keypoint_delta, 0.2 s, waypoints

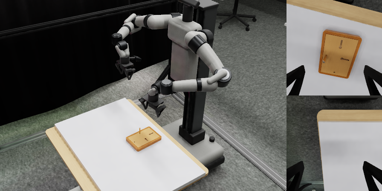R -111 1084 1808, 1 100 -3, 55 -3 -83, 89. L 50 1123 1486, -3 99 10, 73 9 -68, 89. Camera 1292, 0 56 83, 100 0 0

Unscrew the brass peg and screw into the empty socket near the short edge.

R500500500502500496498500504 L463537490504500507490500491
